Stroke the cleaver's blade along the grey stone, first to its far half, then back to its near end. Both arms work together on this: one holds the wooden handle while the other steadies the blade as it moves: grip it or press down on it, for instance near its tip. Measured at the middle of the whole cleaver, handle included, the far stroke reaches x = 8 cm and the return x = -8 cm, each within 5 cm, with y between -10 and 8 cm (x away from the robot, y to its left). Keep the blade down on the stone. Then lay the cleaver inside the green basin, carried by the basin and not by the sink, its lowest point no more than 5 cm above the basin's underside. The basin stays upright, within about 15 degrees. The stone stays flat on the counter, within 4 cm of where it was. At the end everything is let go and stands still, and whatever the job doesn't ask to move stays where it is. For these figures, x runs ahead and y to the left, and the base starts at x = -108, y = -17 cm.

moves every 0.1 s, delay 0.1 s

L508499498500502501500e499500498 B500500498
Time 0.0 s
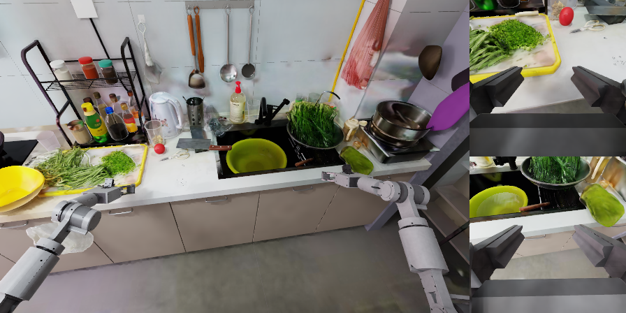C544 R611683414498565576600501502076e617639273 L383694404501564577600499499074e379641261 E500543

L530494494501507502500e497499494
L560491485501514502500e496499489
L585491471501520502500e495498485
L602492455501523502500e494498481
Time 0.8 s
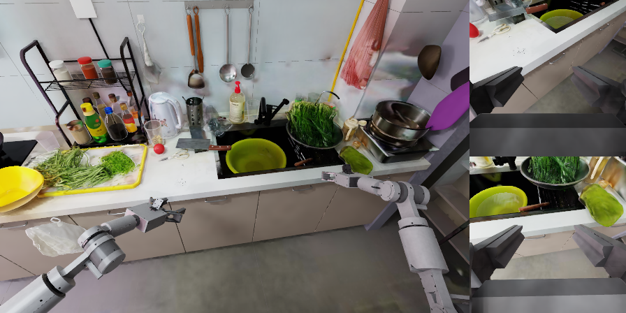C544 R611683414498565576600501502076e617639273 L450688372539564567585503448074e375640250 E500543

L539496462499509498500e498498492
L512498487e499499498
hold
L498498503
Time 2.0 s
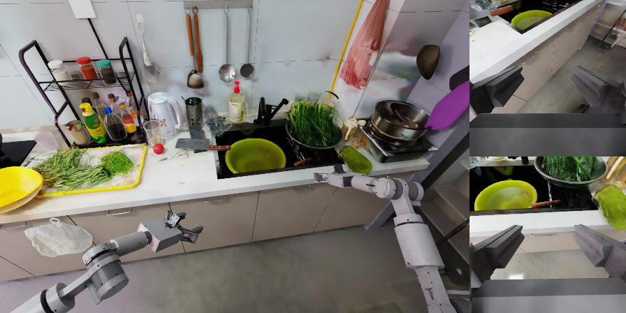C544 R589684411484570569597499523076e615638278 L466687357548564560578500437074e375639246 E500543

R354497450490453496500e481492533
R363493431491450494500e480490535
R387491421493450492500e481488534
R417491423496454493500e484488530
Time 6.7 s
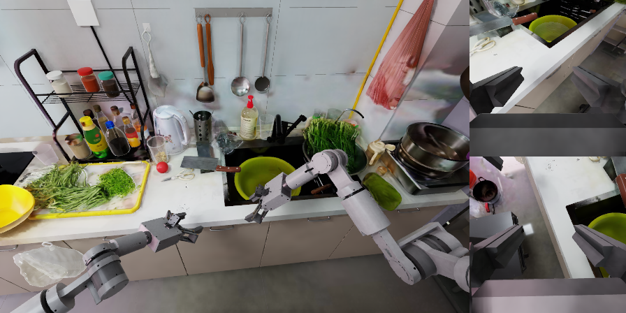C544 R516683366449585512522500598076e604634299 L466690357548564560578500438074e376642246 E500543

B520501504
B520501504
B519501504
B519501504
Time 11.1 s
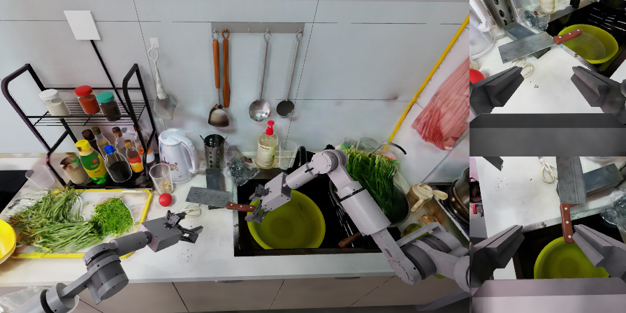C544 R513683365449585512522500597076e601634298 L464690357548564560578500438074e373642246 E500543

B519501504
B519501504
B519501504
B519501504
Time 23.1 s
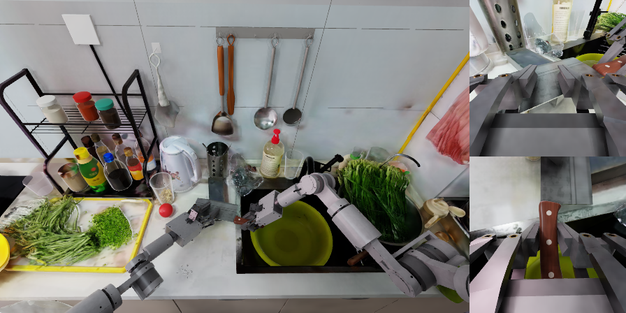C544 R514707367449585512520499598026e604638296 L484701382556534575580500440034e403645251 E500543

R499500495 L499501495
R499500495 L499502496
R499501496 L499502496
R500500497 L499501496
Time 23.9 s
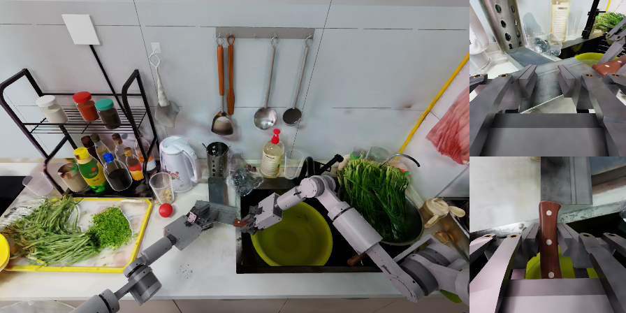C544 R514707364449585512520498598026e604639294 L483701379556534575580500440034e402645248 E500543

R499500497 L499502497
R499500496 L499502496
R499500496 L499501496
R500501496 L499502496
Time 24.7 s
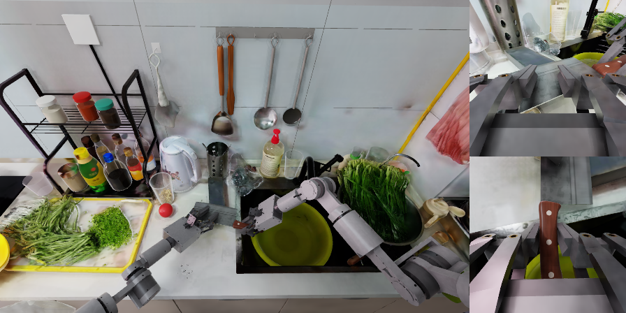C544 R513707362449585512520498598026e604639293 L483701377556534575580500440034e402644246 E500543

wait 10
L499495498
L499490497
L498491497
R500496500 L498489497
R501492500 L498487497
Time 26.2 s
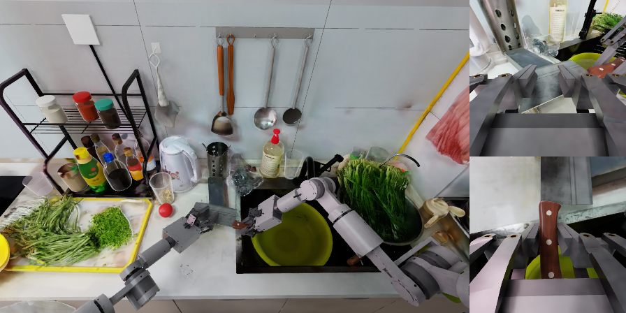C544 R513707362449585511520499598026e604639293 L483698375556535575580500440034e400644245 E500543

R501491501 L497487497
R502491501 L496489495
R502490501 L494490493
R502490501500501500490 L494491493
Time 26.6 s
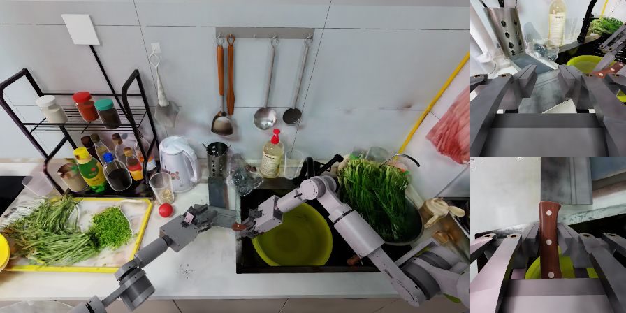C544 R513704359450586510519500598026e604640292 L482692373556535575580500440034e396644243 E500543

R507493499500504500490 L493493492
R511494498500507500490 L492494491
R512495498500507500490 L492494490
R513498497500507500490 L493495491
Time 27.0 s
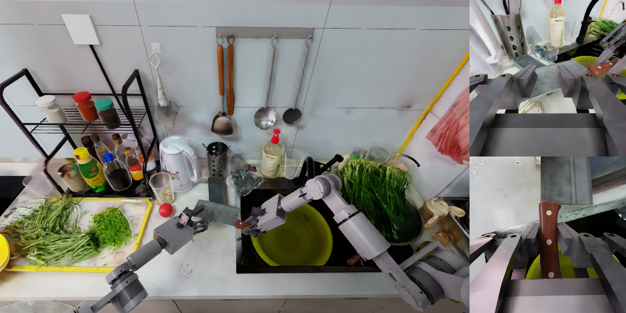C544 R517701358451586513527500596026e607641289 L478689370556535575580500440034e391643239 E500543

R514500497500507500490 L493497492
R514501497501507500490 L493497492
R513501498501507500490 L494497493
R513501497500507500490 L494497493
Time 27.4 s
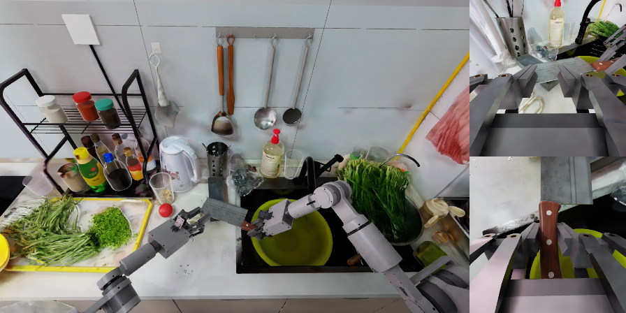C544 R522701357452586519536500593026e610643283 L476687367556535575580500440034e388642236 E500543

R513500497500507500490 L493497492
R514500497500507500490 L493497492
R512500498500507500490 L494497492
R512501498500507500490 L494497493
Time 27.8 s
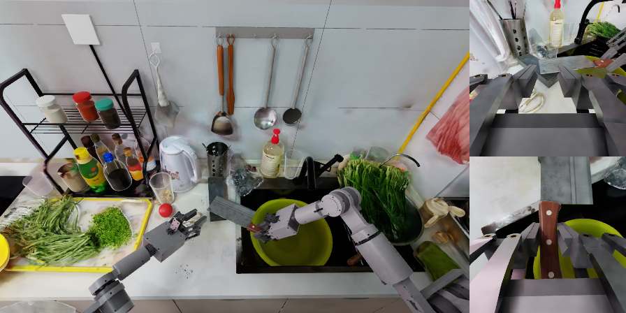C544 R528701355454586523546500589026e612644277 L473686363556535575580500440034e386641233 E500543

R513501497500508500490 L493497492
R514500497500508500490 L493497492
R513500497501507500490 L494498493
R513501498501507500490 L495497493
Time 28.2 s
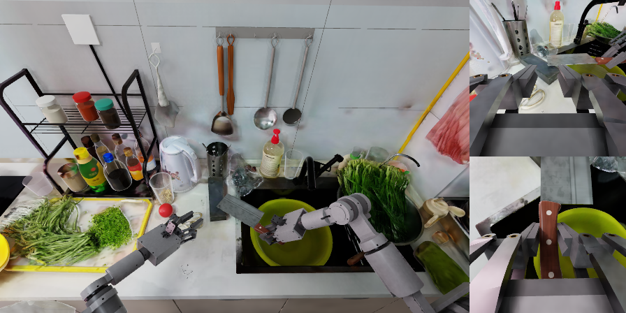C544 R534702354458586529556500583026e614645270 L470685360556535575580500440034e383640230 E500543

R513501497500507500490 L495497493
R513500497500507500490 L495497494
R512500497500507500490 L495498494
R512501498500507500490 L497499497
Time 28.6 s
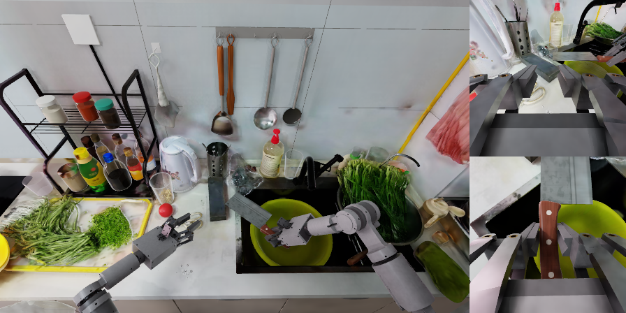C544 R539702353461586533564499577026e616646264 L468684358556535575580500440034e381639227 E500543

R513502497500507499490
R514502497500508499490
R512501497499507500490
R512502497499507500490
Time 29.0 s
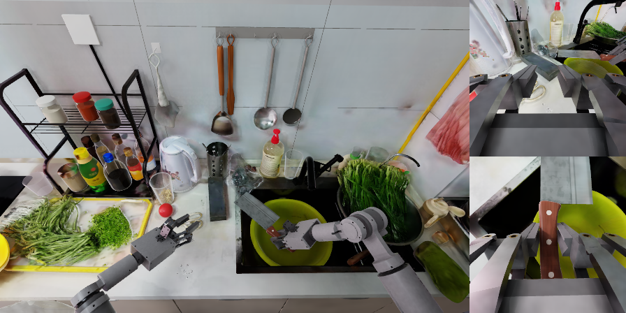C544 R545703351466587537572499569026e616646258 L467684357556535575580500440034e380638226 E500543

R513504498499507499490
R513504497499507499490
R512503497499507499490
R511505498498506499490
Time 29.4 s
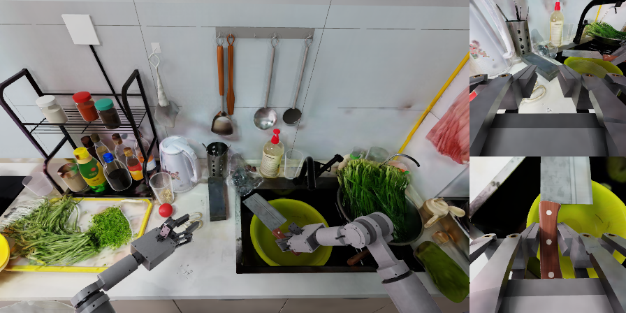C544 R550704349471588538579500561026e615646254 L467684357556535575580500440034e380638227 E500543

R512507498498506499490
R512507497498507499490 Le495500502
R511506497498506498490 Le495500502
R510507498497506498490
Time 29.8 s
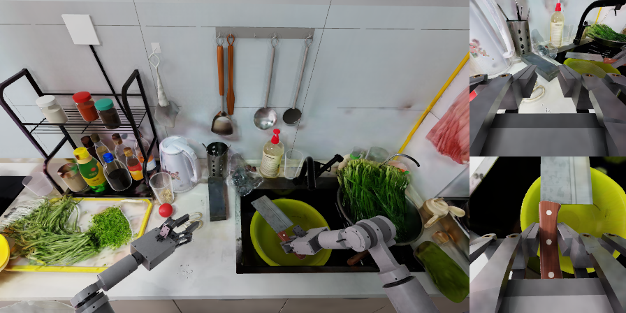C544 R556708348477590538585500553026e613645251 L467684357556535575580500440034e379638227 E500543

R509508499497506498490
R510509499497505498490
R509508499497505499490
R508509499496505498490
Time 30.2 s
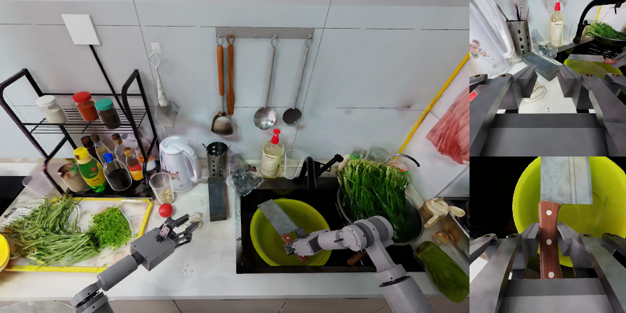C544 R560711347482592535589500545026e611645251 L467684357556535575580500440034e379638227 E500543

R507511499496504498490
R506510499497504498490e502501509
R506509499497504498490e503501510
R504506501498502499490
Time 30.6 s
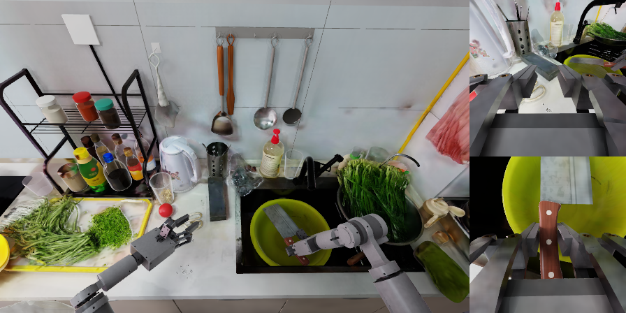C544 R561715346486594531592501540026e609646253 L467684357556535575580500440034e379638227 E500543

R504505501498502499490
R505506500497502499490
R505507500497503499490
R504506500498503498490
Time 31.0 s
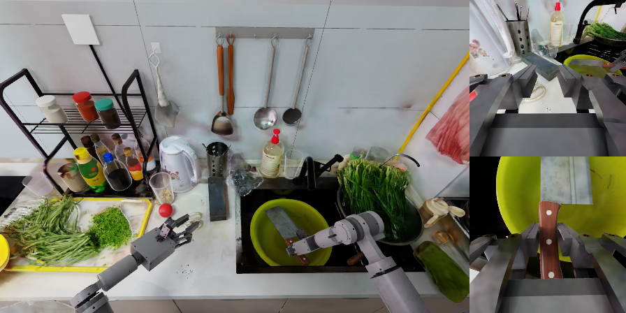C544 R563717346488595528593501537026e609646256 L467684357556535575580500440034e379638227 E500543

R503505500498502498490
R503505500498502499490e503500507
R503504500e505500506
R503504500498501500490
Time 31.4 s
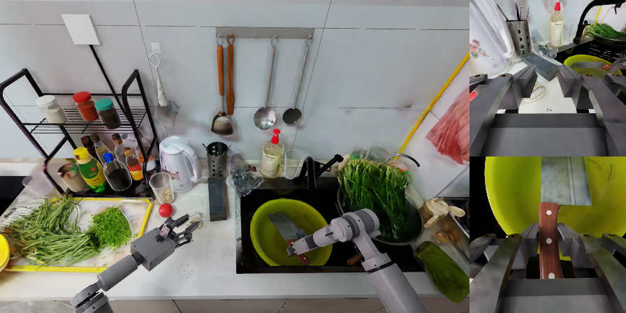C544 R564720346491596526594500534026e608646258 L467684357556535575580500440034e379638227 E500543

R503504500
R502503500499501499490
R502503500
R502502500499502499490
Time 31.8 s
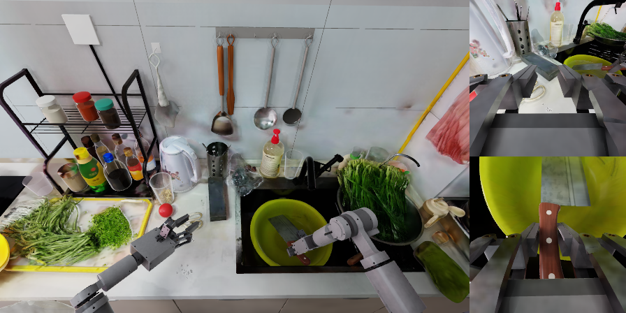C544 R565721346492597524594500533026e608646259 L467684357556535575580500440034e379638227 E500543

R502502500
R502503500499501500490
R502503501499501500490
R502502500499501499490
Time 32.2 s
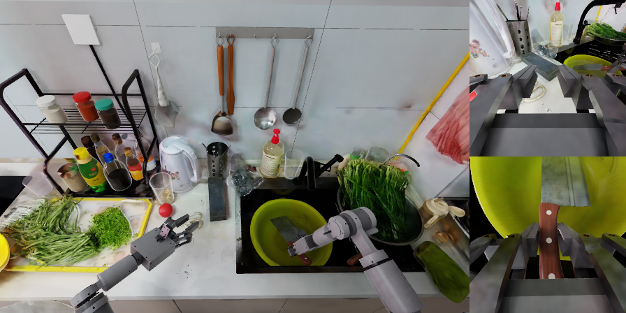C544 R566722346493597523595499532026e608646260 L467684357556535575580500440034e379638227 E500543

R502502500499501499490e504500506
R502503500499502500490e505500506
R502503500
R502503500499501499490
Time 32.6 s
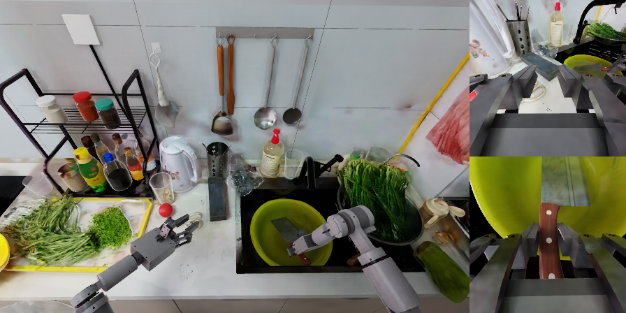C544 R566723346494597521596500529026e609646262 L467684357556535575580500440034e379638227 E500543

R502502500
hold
hold
hold
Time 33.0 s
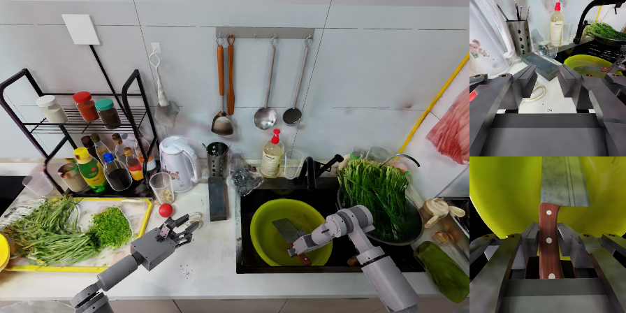C544 R567724346495598520596499529026e609646262 L467684357556535575580500440034e379638227 E500543

hold
R500504501501500500490
R500508501503500501490
R500507500503500501490
R500507499502500501490
R500507500502500501490
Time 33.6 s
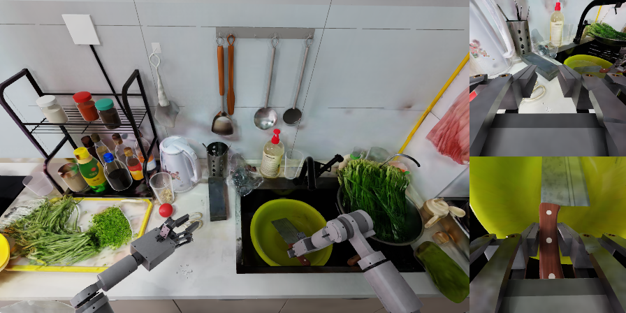C544 R567727346494597524596499529026e609646260 L467684357556535575580500440034e379638227 E500543

R500506500503500500490
R500505500
R501505499502499500490
R501505500
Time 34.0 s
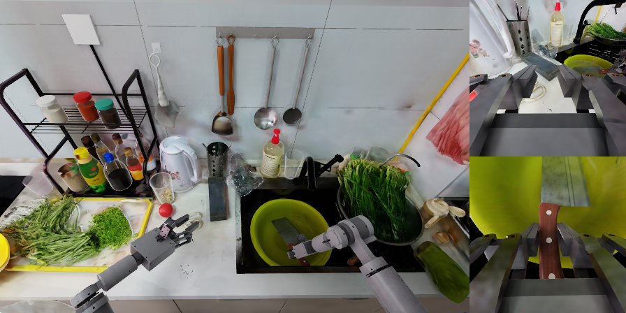C544 R567729346493596527596499529026e611646257 L467684357556535575580500440034e379638227 E500543

R500505499501500501490
R500504500
R500503500501500500490
R500503500502500500490
